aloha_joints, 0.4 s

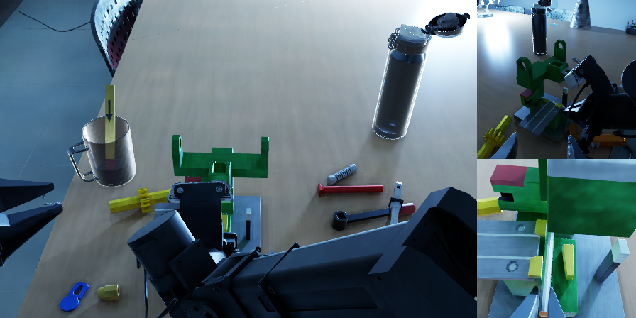R joints 52 117 70 6 45 30, 396 17 56, 87 0 -49, 0 -100 2, 6. L joints 7 73 35 21 64 20, 326 193 197, 54 -83 -12, -84 -54 -4, 34. Camera -58 -41 600, 75 3 -65, 5 -100 0
[0.130, 1.279, 0.604, 0.374, 1.123, 0.343, 0.40, 0.906, 2.040, 1.223, 0.113, 0.782, 0.526, 0.07]

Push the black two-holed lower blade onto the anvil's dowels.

[0.130, 1.279, 0.604, 0.374, 1.123, 0.343, 0.41, 0.907, 2.040, 1.223, 0.114, 0.784, 0.525, 0.22]
